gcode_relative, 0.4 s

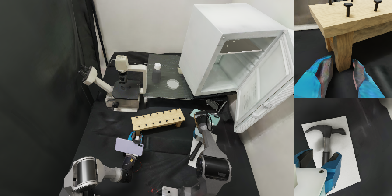R 303 -407 59, 1 -37 -93, -58 -76 30, 61. L 351 6 22, 90 -19 -39, -21 -98 -1, 27. Camera -59 -35 925, 63 -2 -78, 1 -100 3

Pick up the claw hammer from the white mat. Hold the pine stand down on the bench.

T1 G91 G1 X-6.3 Y6.8 Z-11.3 A-0.1 B2.3 C-0.4 S43.7
T2 G91 G1 X0.0 Y0.0 Z0.0 A0.0 B0.0 C0.0 S0.0
